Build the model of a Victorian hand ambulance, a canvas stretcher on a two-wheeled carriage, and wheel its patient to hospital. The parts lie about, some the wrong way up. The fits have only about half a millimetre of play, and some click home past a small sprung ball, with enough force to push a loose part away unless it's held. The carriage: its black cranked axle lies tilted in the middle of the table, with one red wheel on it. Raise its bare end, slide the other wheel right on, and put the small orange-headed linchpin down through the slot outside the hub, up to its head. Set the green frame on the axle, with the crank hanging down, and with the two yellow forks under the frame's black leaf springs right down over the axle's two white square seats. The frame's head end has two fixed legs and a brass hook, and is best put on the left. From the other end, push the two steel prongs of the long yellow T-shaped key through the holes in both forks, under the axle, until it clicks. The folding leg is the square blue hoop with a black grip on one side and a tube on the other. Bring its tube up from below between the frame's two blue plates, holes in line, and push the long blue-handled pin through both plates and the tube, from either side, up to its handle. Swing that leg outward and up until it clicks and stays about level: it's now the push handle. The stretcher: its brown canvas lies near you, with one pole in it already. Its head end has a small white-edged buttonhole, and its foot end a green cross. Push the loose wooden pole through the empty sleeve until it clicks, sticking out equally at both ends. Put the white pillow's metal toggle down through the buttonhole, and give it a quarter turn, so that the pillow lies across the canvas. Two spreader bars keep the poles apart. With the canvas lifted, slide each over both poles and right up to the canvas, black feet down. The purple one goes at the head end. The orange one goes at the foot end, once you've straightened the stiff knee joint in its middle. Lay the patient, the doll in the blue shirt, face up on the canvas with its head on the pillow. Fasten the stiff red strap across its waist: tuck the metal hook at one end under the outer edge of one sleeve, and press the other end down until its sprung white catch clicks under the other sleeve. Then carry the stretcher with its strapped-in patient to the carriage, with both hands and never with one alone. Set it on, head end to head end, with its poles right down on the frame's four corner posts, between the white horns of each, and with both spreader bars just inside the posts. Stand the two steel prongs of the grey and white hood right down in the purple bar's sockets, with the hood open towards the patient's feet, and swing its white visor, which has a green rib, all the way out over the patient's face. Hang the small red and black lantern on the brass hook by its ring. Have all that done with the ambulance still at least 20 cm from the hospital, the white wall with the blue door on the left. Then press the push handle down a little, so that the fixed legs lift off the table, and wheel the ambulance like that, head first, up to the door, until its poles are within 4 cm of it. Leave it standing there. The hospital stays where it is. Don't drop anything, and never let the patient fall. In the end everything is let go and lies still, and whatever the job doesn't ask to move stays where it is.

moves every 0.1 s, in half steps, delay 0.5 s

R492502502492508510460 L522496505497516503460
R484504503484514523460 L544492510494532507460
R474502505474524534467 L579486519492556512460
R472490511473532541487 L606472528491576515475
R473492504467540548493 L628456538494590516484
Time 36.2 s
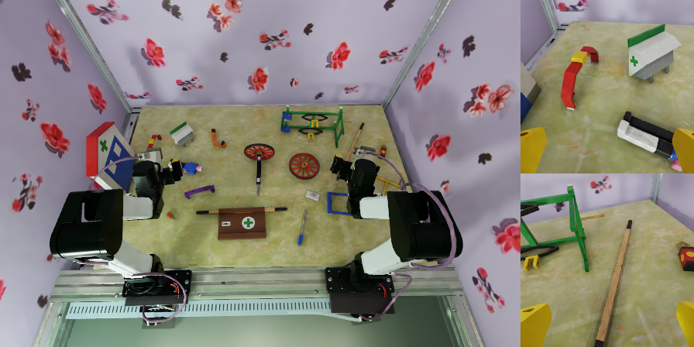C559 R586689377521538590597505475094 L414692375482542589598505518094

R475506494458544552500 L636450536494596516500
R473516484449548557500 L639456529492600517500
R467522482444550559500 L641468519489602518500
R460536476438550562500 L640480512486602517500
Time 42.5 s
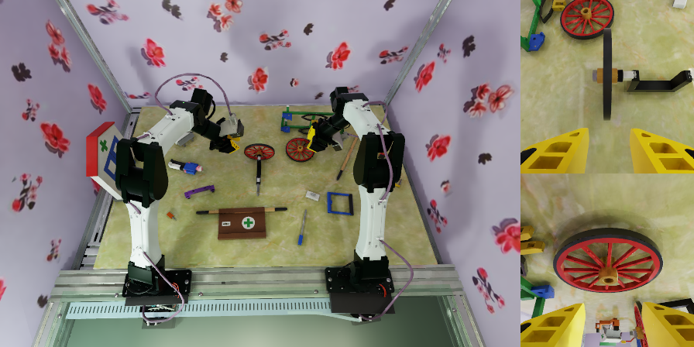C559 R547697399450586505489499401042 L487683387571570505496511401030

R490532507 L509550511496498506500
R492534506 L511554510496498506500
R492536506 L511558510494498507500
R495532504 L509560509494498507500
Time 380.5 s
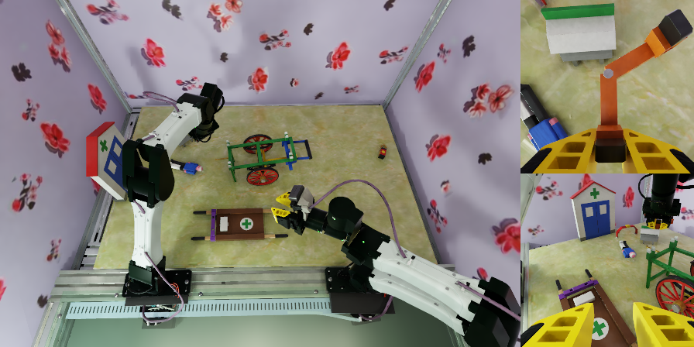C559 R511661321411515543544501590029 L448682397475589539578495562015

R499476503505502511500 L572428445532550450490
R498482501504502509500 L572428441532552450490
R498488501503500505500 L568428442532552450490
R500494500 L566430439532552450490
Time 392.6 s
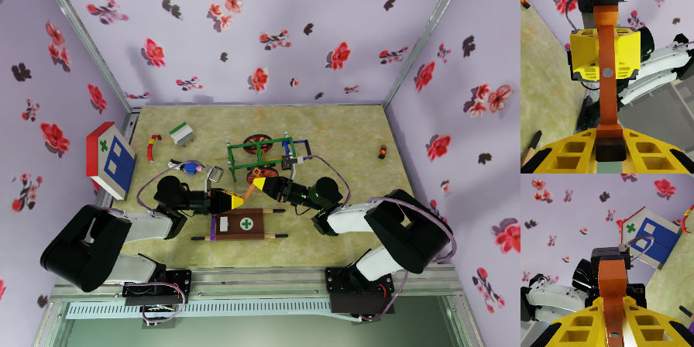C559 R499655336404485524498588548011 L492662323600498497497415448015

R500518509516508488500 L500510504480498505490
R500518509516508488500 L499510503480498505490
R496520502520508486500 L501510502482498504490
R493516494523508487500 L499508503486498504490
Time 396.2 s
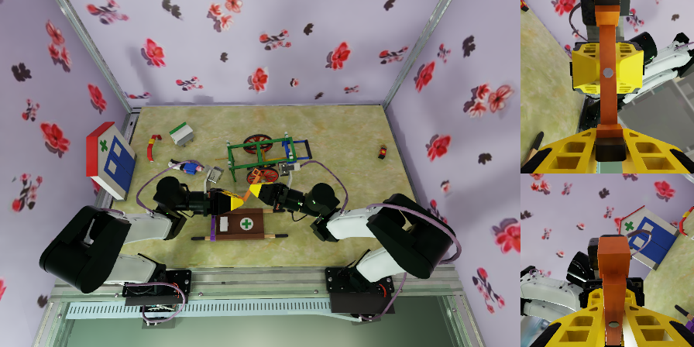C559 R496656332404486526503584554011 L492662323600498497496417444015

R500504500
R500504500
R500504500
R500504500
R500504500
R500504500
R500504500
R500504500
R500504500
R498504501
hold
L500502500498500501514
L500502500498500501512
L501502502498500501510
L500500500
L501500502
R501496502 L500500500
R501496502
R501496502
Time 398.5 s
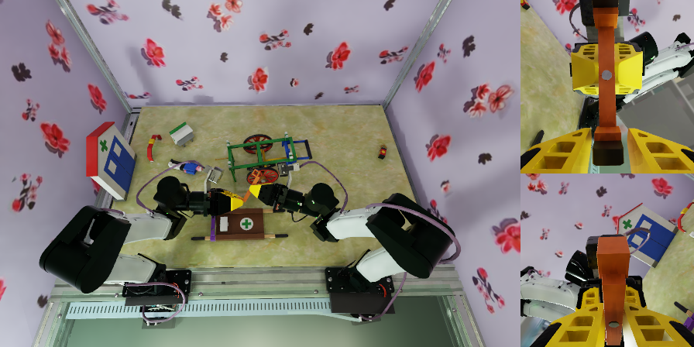C559 R496657332404488526503585552011 L492663323600498497497416446026

R508484498499502494490 L471548465534492517500
R514472498494504487490 L485562472537490523500
R522462494489508481490 L491570480536490530500
R522460494487508477490 L493580485533488538500
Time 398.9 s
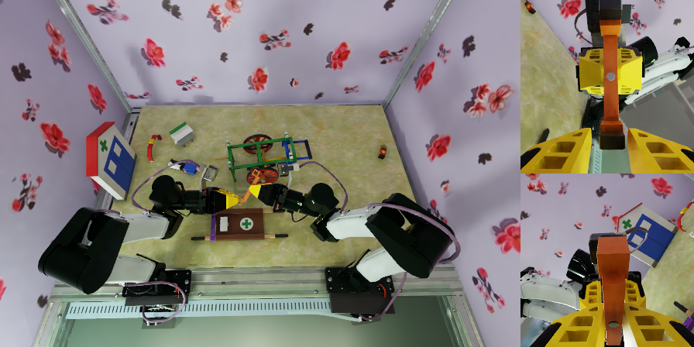C559 R496657332404488526503585552011 L485663325600499502500416445026

R521478502482512471490 L491588484534490546500
R523498507475514465490 L492592482538494553500
R529512506470514459490 L490594483543504564500
R532514503471514456490 L491588484549512572500
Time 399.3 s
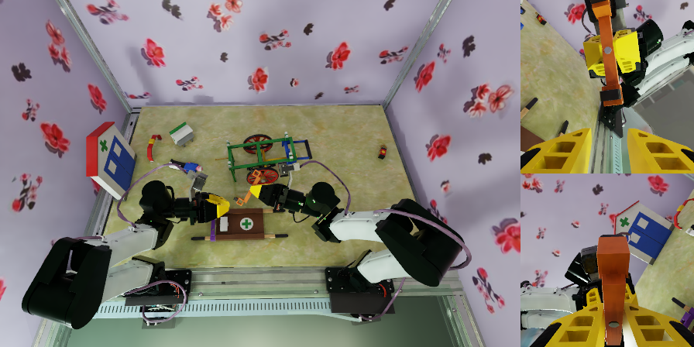C559 R498654330404492526506586551011 L481667320600505506507430429026

R540514501470516454490 L488584484550522576500
R545516497471516452490 L485584481551532578500
R552524494469516446490 L480580481548540575500
R559528490467516443490 L479576483542544573500
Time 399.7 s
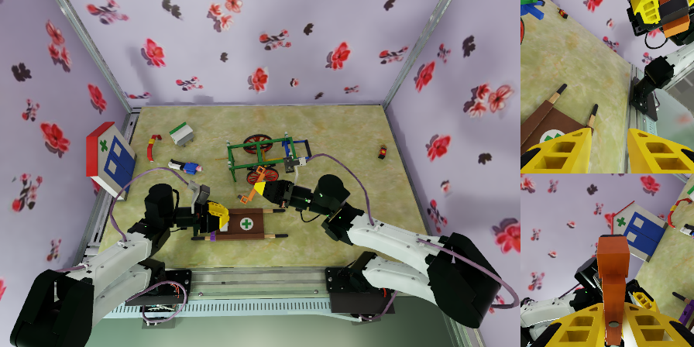C559 R501649329405505530518588545011 L481678317596525512523449417026

R568538486464514435490 L479562488535540561500
R575548481461512430490 L480550490527536549500
R582570478457508421490 L483530497517522532500
R589590472453506416490 L489518501508514518500
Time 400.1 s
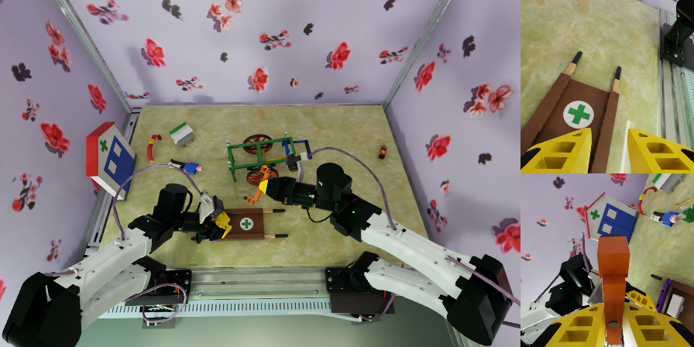C559 R505649329411532532541586530011 L481689313581558507521483404026

R597608466449502413490 L495506503504506509500
R601614460449498413490 L499502503501504506500
R600620458447494414490
R600622458446490417490 L503498503
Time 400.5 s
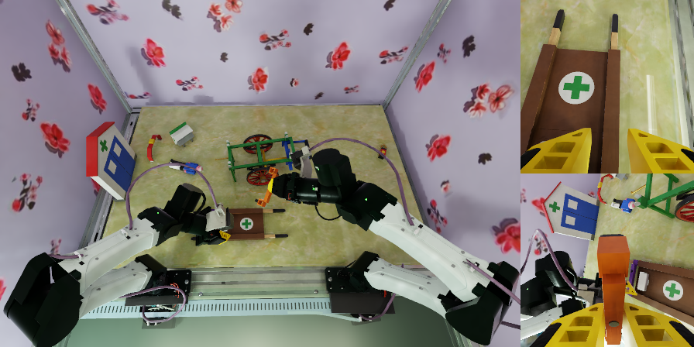C559 R512651329424557530563575517011 L478696311568573503507498400026

R596630460447486423490
R593634464449484429490
R579614466458484442490
R570600466465486452490
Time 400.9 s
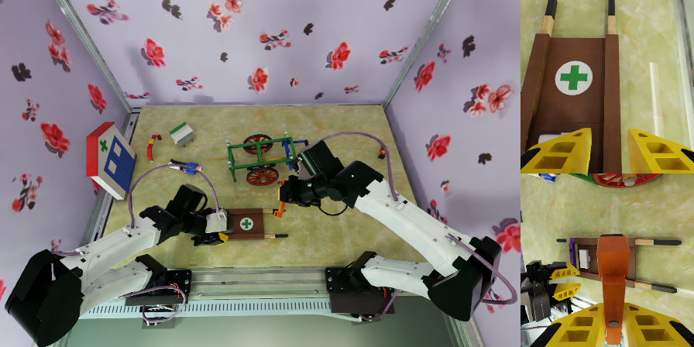C559 R522669326454588511589546502011 L477697311566575503505500400026

R554554469477492469490
R540522477486496480490
R530502484492500488490
R526498486493500490490
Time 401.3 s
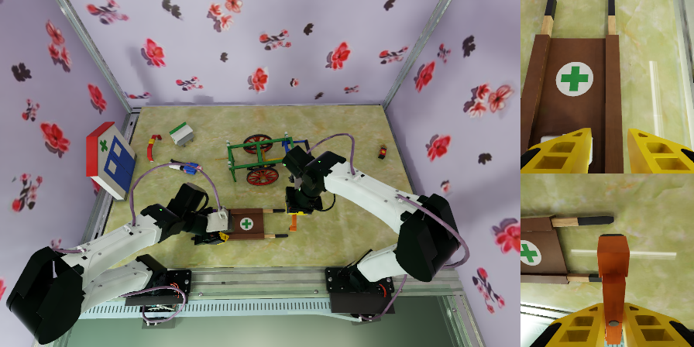C559 R531692324486598486599514501011 L478697312565576503504500400026

R526498484493502490490
R526498484493502490490
R523498483493502490490
R518496483491500491490
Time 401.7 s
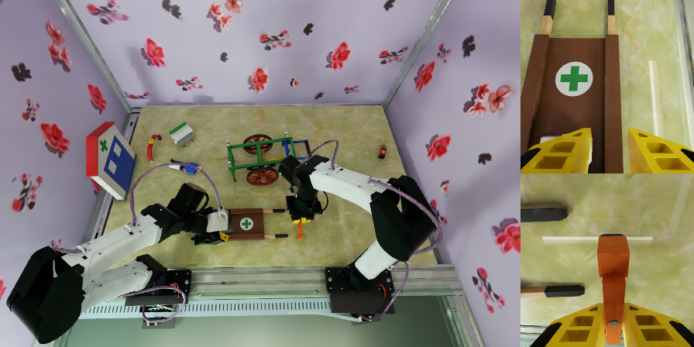C559 R535699322496598479600505505011 L478697312565576503504500400026

R515496484492500493490
R510496489496500495490
R506498493
R503498497
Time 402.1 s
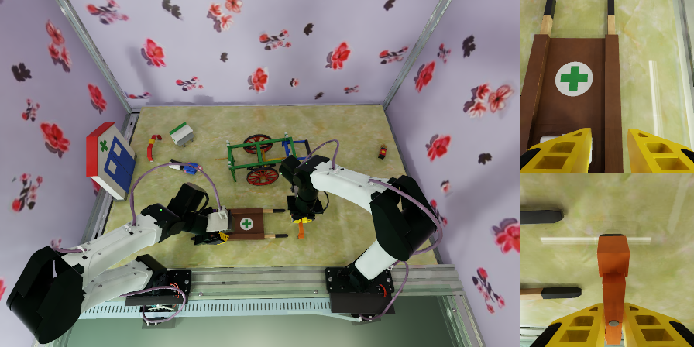C559 R537699322498598479600503504011 L478697312565576503504500400026

hold
hold
hold
hold
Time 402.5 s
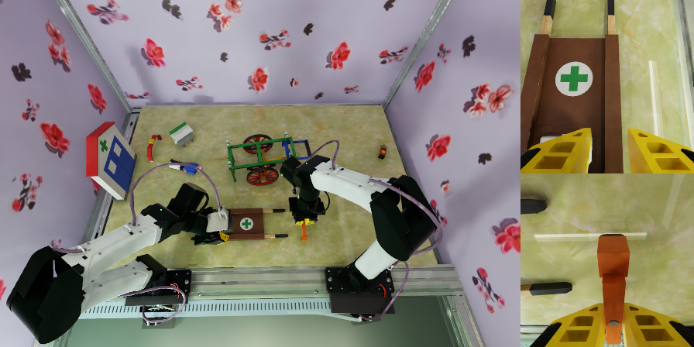C559 R538699320501597476600501504011 L478697312565576503504500400026

L517516499499500498512
L530528497499500498512
L537536498501498497507
L530536504503494497500
L522532505503492497500
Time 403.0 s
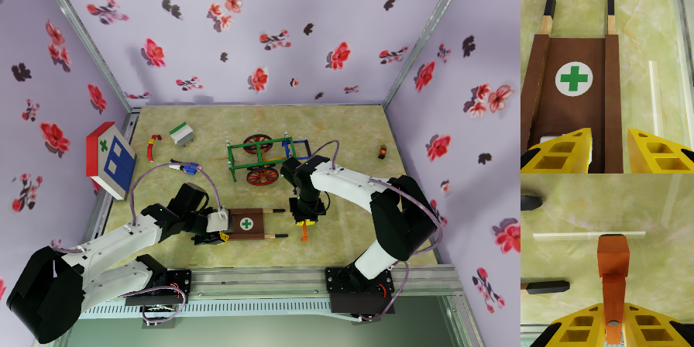C559 R538699320501597476600500504011 L478697312565576503504500400026

L519528509503492497500
L514522507503494497500
L511522506504494498500
L508522503502494499500
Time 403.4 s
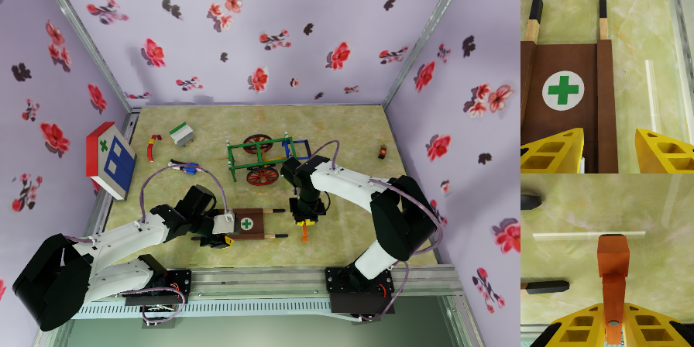C559 R538698320501597476600500504011 L483701310565576499501499400038

L507524501
L506524499
L503522501
L500516500
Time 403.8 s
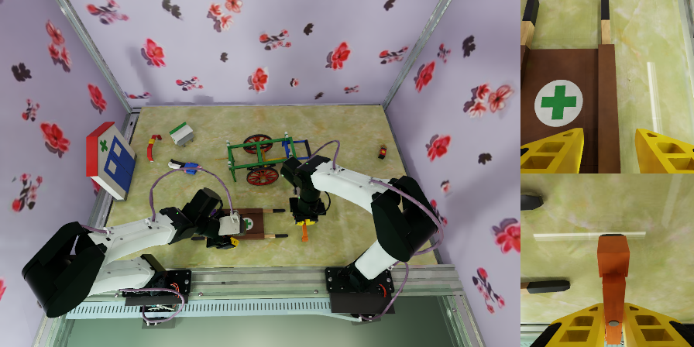C559 R538698320501597476600500504011 L486703311565576501502499400038

L496514500
L495512498
L492514497
L491514495
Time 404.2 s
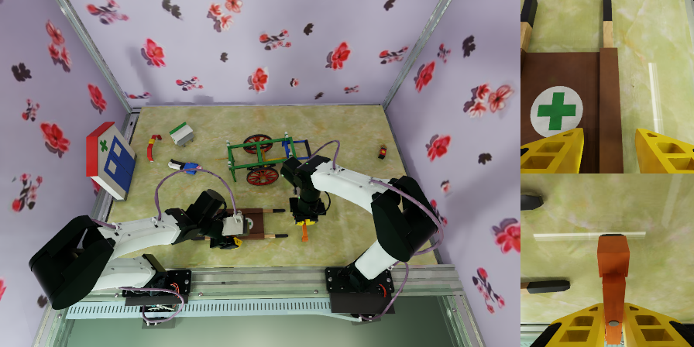C559 R538698320501597476600500504011 L488705311565576501503499400038

L490514493
L493510494
L497504499
L497506497
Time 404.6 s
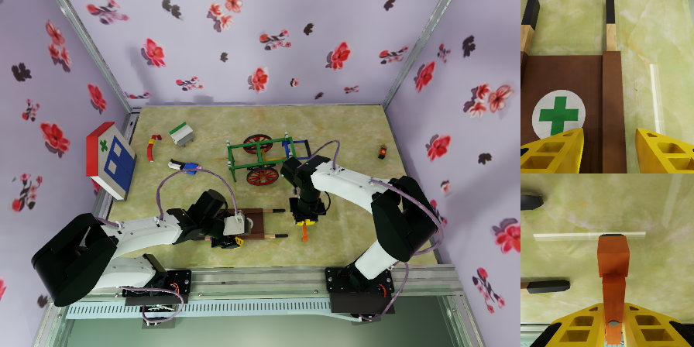C559 R538698320501597476600500504011 L489705312566575502503500400038

L495504498
L495504498
L495504498
L495504498
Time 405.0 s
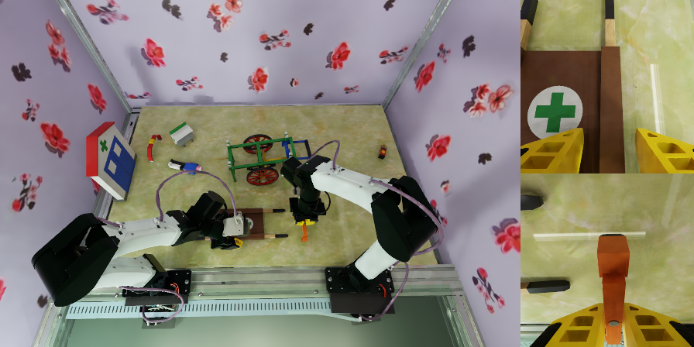C559 R538698320501597476600500504011 L488706311566575503504500400038

L497504497
L495504498
L495504498
L497504497
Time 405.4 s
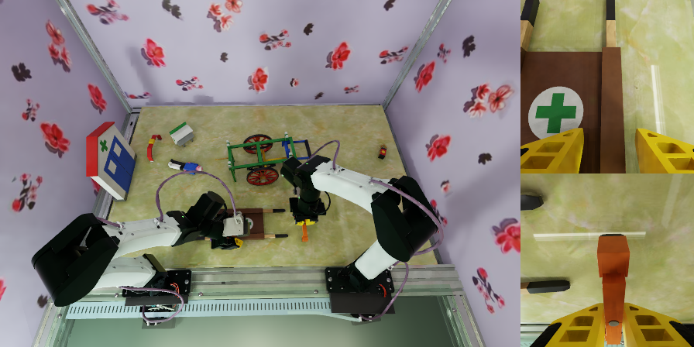C559 R538698320501597476600500504011 L488706311566575503504500400038

L497504497499500503462
L497504497499500503462
L496504495498500501483
L494506496499500503484
L494506496499500503484
L496506495499500503484
L497504497
L497504497
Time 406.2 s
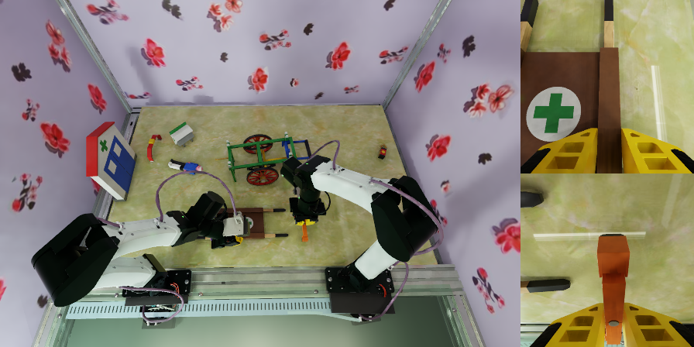C559 R538698320501597476600500504011 L488706312566575503504501400017

L497502497
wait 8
L498484496
L497468495499500498490
L500466496
R493500499 L505462491501502493490
R488500499 L511460491503502488490
R485500500 L516458491503502483490
R483500501 L521456493504502480490
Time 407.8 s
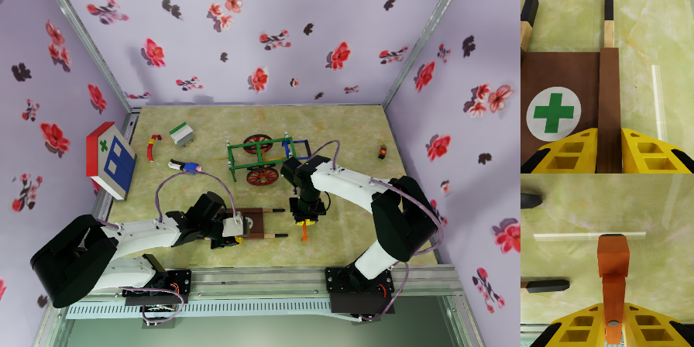C559 R538698320501597476600500504011 L487706310565576503505500400017

R484500503 L527456501506502480490
R480500505 L531456505506504480490
R476500505 L532456512509504481490
R472500506 L533456514509504481490
